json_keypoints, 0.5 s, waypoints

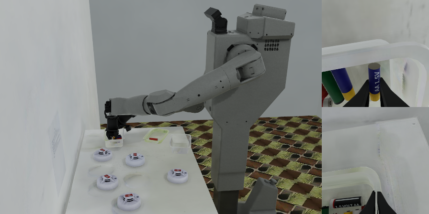R 667 -177 48, 74 -3 -68, -13 -99 -9, 2. L 658 -48 15, 1 16 -99, 9 98 16, 13. Base. Camera 575 1752 884, -10 -93 -34, -99 10 0
{"right": {"points": [578.7, -172.9, 128.6, 668.6, -165.7, 48.6, 665.8, -187.6, 46.6]}, "left": {"points": [656.1, -67.9, 133.8, 659.3, -32.1, 18.1, 656.4, -64.5, 12.7]}, "base": [0.0, 0.0, 0.000]}

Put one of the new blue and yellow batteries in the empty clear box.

{"right": {"points": [579.1, -171.4, 129.1, 668.0, -165.8, 48.1, 665.5, -185.6, 46.4]}, "left": {"points": [650.7, -63.8, 149.3, 653.9, -31.4, 33.1, 651.7, -57.1, 28.8]}, "base": [-0.4, -0.3, 0.000]}
